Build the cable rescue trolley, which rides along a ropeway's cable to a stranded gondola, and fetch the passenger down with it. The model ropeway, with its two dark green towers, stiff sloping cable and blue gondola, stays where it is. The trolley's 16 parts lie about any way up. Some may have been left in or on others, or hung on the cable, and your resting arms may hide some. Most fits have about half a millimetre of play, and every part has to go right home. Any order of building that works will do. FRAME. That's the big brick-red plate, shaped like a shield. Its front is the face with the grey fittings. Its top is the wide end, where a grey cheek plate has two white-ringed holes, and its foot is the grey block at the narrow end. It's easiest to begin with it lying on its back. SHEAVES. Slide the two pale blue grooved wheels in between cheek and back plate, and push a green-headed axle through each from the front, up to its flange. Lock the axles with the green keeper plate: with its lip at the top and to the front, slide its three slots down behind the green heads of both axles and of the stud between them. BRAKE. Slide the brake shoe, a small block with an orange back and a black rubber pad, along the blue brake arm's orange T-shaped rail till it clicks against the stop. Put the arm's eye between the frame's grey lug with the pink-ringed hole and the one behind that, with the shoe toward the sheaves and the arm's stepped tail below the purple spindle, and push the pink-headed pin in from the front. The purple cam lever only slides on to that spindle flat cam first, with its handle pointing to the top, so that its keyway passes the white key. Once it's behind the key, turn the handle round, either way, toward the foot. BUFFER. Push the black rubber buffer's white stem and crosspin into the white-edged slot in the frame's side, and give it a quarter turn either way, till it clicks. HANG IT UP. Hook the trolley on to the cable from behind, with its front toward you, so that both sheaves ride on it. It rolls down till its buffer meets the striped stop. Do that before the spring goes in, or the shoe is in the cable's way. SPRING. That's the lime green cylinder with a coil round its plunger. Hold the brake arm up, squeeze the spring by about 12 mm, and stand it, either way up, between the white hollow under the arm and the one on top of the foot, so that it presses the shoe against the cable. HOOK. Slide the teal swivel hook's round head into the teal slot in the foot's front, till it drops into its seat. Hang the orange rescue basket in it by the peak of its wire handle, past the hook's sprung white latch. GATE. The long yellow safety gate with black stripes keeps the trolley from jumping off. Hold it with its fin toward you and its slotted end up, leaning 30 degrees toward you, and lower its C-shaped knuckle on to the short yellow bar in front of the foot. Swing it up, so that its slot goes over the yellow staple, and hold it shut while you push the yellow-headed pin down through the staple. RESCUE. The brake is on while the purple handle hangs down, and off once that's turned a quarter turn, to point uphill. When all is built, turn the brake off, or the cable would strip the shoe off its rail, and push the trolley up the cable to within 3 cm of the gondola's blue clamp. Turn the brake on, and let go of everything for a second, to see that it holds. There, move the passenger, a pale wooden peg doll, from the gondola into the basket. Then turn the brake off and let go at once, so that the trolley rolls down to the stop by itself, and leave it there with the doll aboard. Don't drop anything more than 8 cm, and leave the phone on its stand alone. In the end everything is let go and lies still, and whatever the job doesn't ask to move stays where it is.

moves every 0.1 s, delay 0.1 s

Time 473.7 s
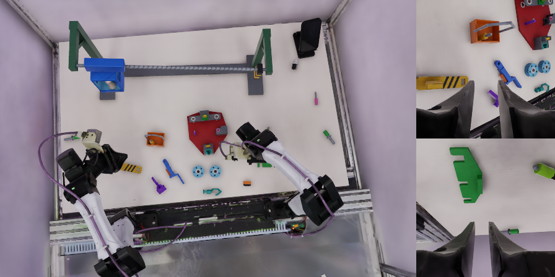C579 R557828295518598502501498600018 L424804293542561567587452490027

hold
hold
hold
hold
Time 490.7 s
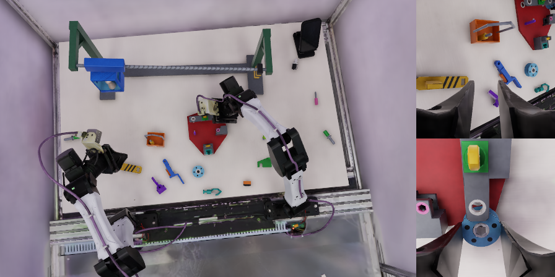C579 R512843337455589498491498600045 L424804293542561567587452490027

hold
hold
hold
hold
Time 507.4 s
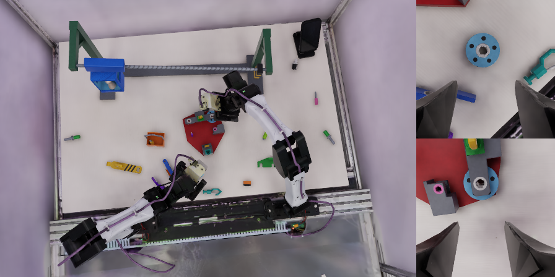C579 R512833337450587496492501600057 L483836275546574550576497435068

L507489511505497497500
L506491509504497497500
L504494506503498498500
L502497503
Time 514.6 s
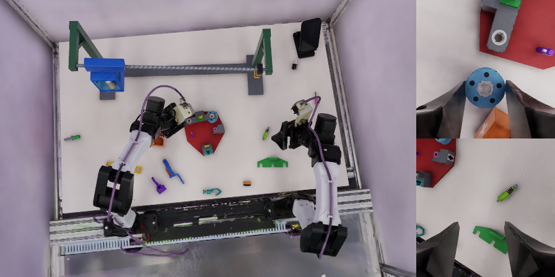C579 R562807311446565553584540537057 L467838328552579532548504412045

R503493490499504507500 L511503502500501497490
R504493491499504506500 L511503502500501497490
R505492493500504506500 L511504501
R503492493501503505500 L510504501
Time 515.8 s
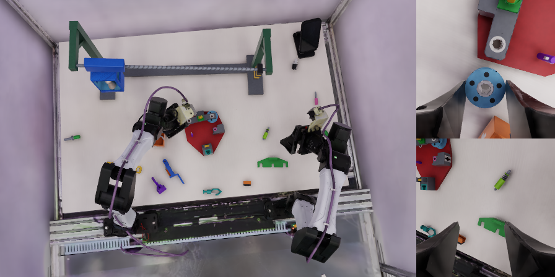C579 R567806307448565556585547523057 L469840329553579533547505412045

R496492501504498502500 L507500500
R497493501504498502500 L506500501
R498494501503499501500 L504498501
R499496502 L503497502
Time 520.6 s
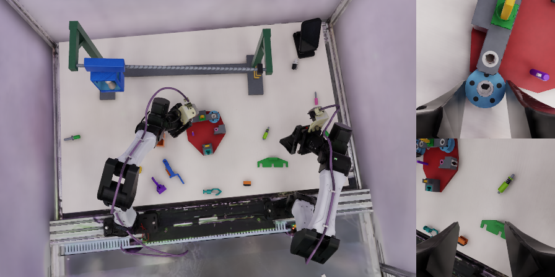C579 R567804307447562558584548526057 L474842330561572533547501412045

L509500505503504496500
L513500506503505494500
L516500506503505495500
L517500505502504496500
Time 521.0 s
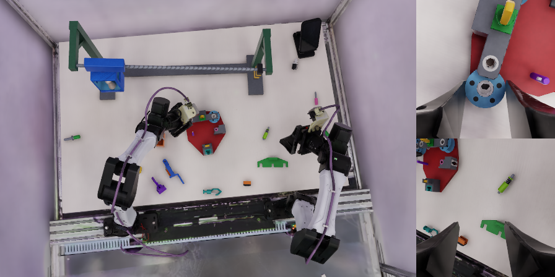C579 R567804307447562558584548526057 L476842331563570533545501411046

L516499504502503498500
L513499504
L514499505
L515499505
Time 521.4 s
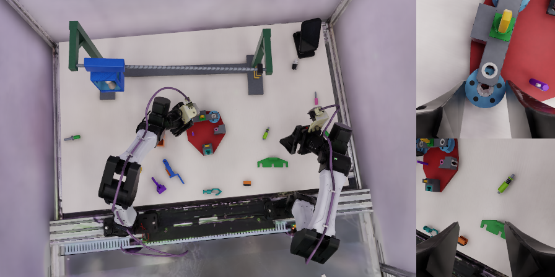C579 R567804307447562558584548526057 L477842331565568533544501410046

L516499506
L515500506
L512499506
L509499506
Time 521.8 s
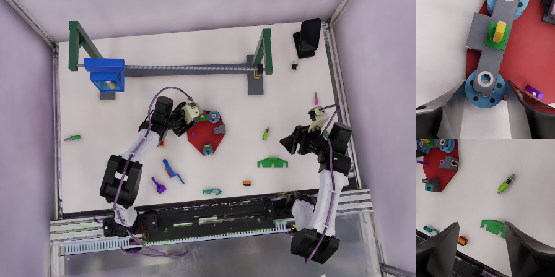C579 R567804307447562558584548526057 L480842331566568532543500410046

L507499506
L507499506
L507500506
L506500505
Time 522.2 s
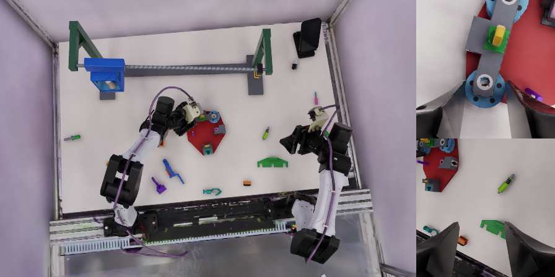C579 R567804307447562558584548526057 L481842332566568532543500410046

L503499503
L500499503
L498500502
L498500502
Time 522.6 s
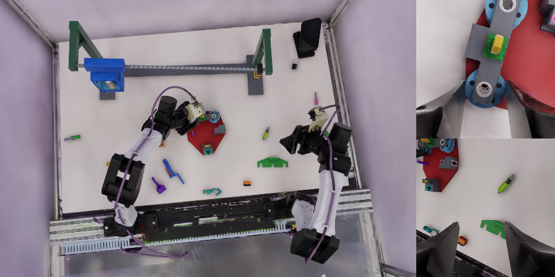C579 R567804307447562558584548526057 L482842333566568532543501410046

hold
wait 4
L499500500500500499490
hold
L501500499500501499514
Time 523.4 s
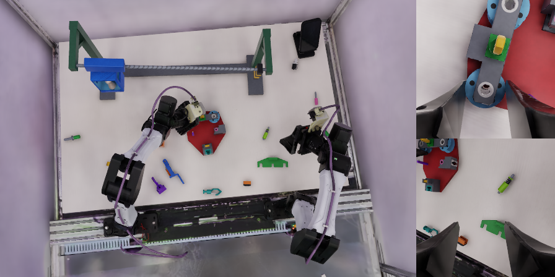C579 R567804307447562558584548526057 L482842333566568533543502410045

L501500498500501500512
L501500498500501500510
hold
hold
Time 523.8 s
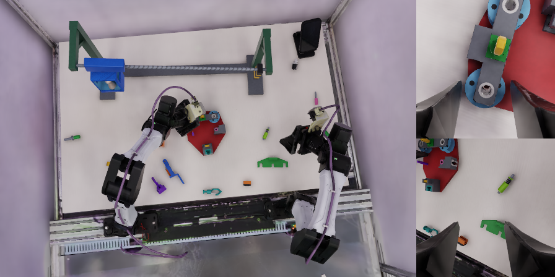C579 R567804307447562558584548526057 L482842333566568533543502410057

hold
L491498494
L481497491
L471479484
L463457481
L472457483
L486466486
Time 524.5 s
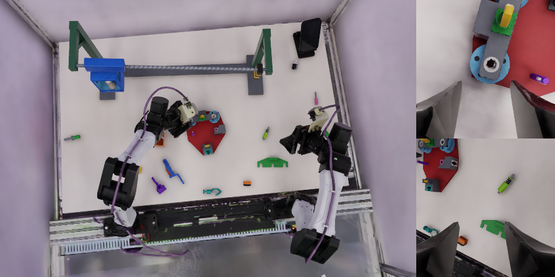C579 R567804307447562558584548526057 L474838331564568534545502411057

L498486486498503499500
L500500486495503500500
L501500488496502500500
L501499490497502500500
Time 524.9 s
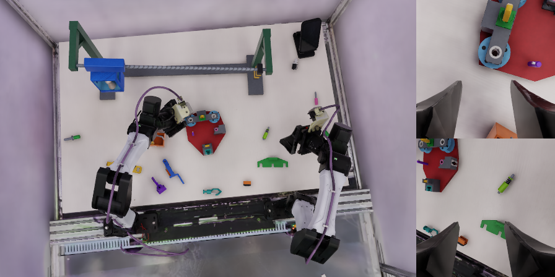C579 R567804307447562558584548526057 L471832330565568535545503411057

L501498493
L501497495
L501496497
L501495499
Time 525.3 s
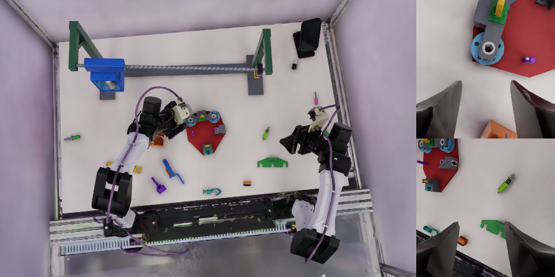C579 R567804307447562558584548526057 L471833328565569532544500410057

L501495500
L501496501
L501498500
hold
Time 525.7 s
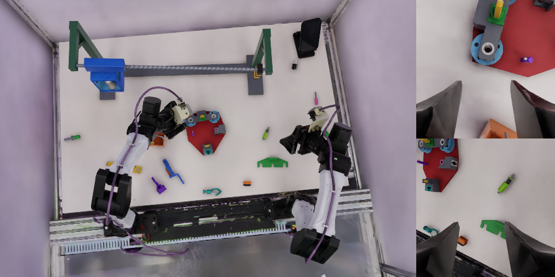C579 R567804307447562558584548526057 L471832328565568532543501410057

hold
hold
R509506503495497495481
R518511507490494490481
R526516509487491485487
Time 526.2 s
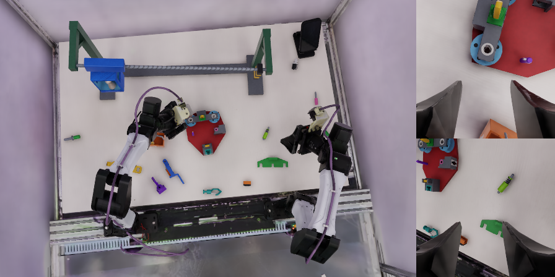C579 R567803308447563557584547526045 L472832328566568532543501410057

R529523508484490482500
R530525502483489481500
R531520500484488480500
R532520501484487480500
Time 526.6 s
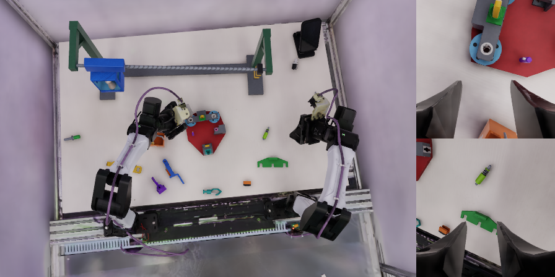C579 R576809313453578542588540525038 L472832328566568532543501410057

R531522499482487480500
R530522498481487480500
R530520498481487480500
R532519498481487480500
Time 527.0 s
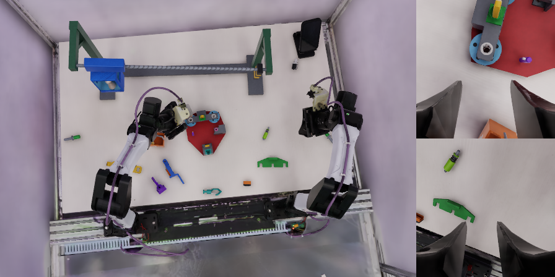C579 R585814317464590525591528529038 L472832328566568532543501410057

R532518497481487480500
R532518496480487480500
R532517496480487480500
R533516496480487480500
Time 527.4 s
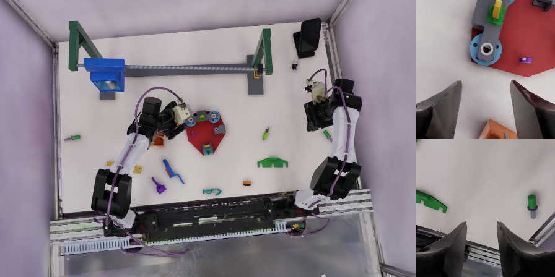C579 R595820321480598508592516535038 L472832328566568532543501410057

R533514496479487480500
R532512495479488481500
R528510494481488483500
R524507491482490485500
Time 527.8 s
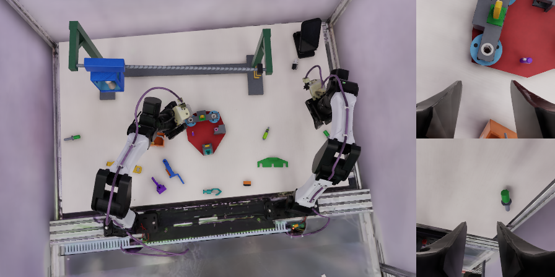C579 R604826325497600492591507541038 L472832328566568532543501410057

R517502489486492489500
R514499490488493491500
R511499491489493492500
R510500492489493493500
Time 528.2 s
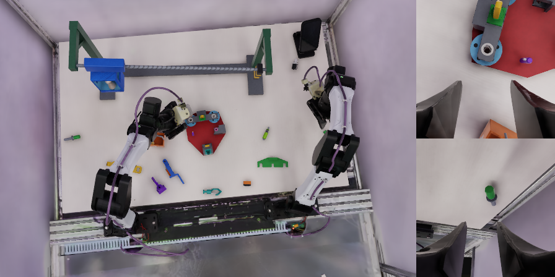C579 R610828325508598482589501546038 L472832328566568532543501410057

R509502492489493493500
R509502491489494493500
R510501492489494493500
R509499492489494494500
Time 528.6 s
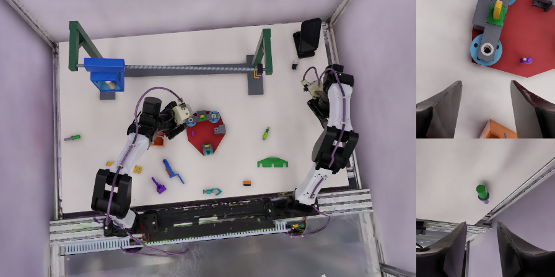C579 R612829326513597478588499548038 L472832328566568532543501410057

R506498492491495495500
R503497490492495497500
R501496489493496498500
R500496490493496498500
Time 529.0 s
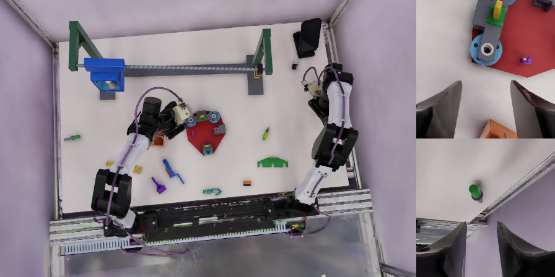C579 R614830326517596476587497550038 L472832328566568532543501410057

R500496489493496498500
R500497491494497499500
R500498493495498499500
R500499495497499500500
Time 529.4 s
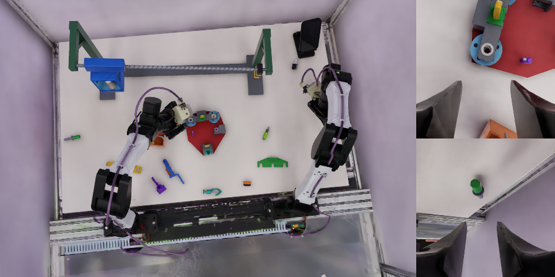C579 R614829325519594473585498552038 L472832328566568532543501410057

R500501497
hold
hold
hold
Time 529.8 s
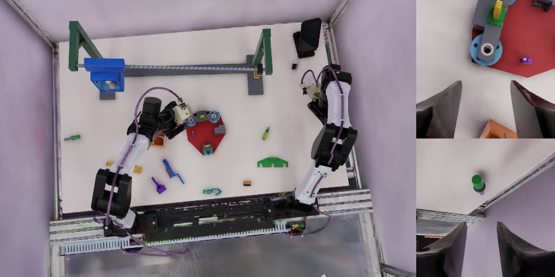C579 R614829324519594471585499553038 L472832328566568532543501410057

hold
hold
hold
hold
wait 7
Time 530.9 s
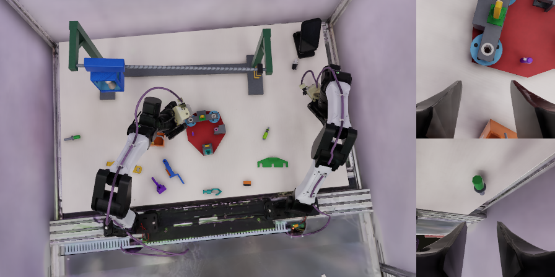C579 R614829324519594471585499553038 L472832328566568532543501410057

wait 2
R502514496500496500492
R503525492499493500492
R504531490499490499494
R507523496503490498500
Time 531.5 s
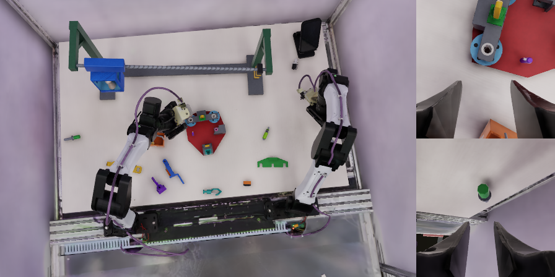C579 R613835320518593467583503555031 L472832328566568532543501410057

R510516504506492497500
R510509507507495497500
R511504509507497497500
R510501507506498497500
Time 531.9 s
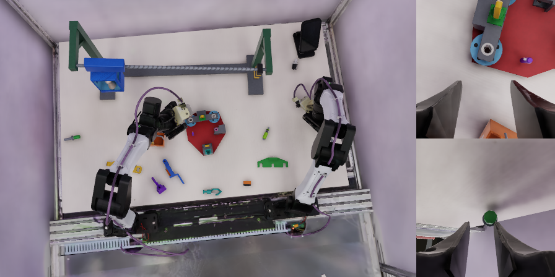C579 R614844318520593468579504561031 L472832328566568532543501410057

R509500504505499497500
R509500502504499497500
R509500502503499497500
R510500502503500497500
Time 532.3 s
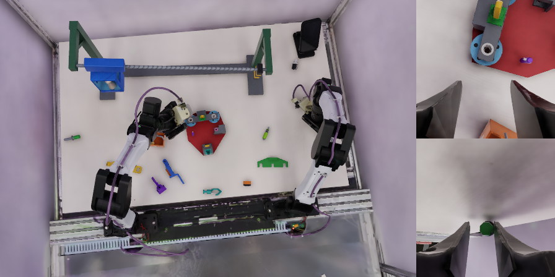C579 R614847318520593470579503562031 L472832328566568532543501410057

R510499502503500497500
R509498501502500497500
R508496500502500497500
R507496501
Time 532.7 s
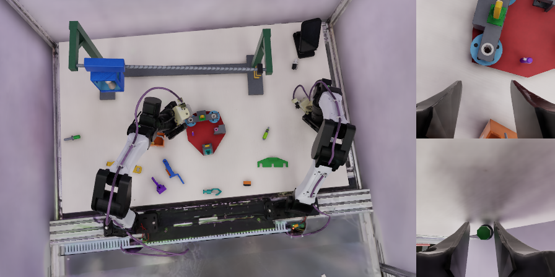C579 R615848318521593471578501562031 L472832328566568532543501410057

R506496501
R506496502
R506496501
R505496502
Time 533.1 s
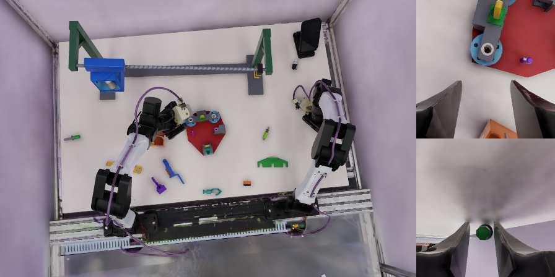C579 R615848318522593471578501562030 L472832328566568532543501410057

R504496502
R503496502
R501496502
R501497502
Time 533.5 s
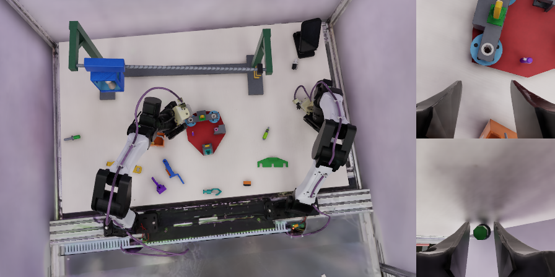C579 R616848318523593471578500562030 L472832328566568532543501410057

R500497502
R500496501
R500497500
R499497499
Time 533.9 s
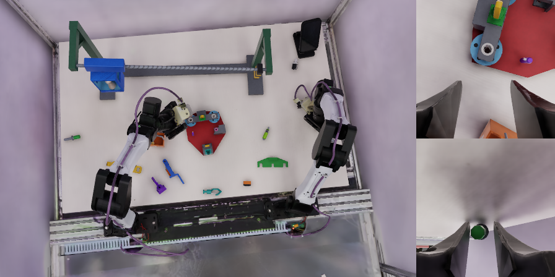C579 R616847319523593473578498562030 L472832328566568532543501410057

R499498499
hold
hold
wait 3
R498499497
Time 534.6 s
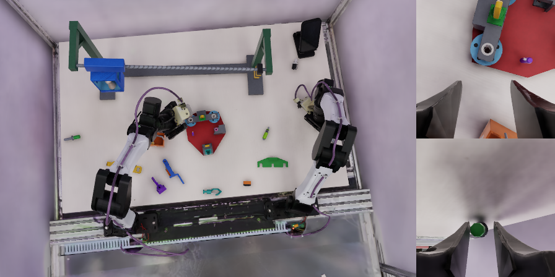C579 R616847319523593473578498562030 L472832328566568532543501410057

R497499497
R497499497
R498499497
R498499498
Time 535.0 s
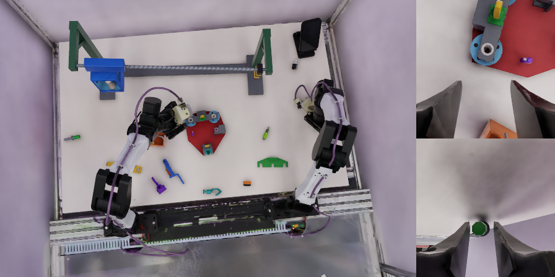C579 R616847318523593473578499562030 L472832328566568532543501410057

hold
hold
hold
hold
hold
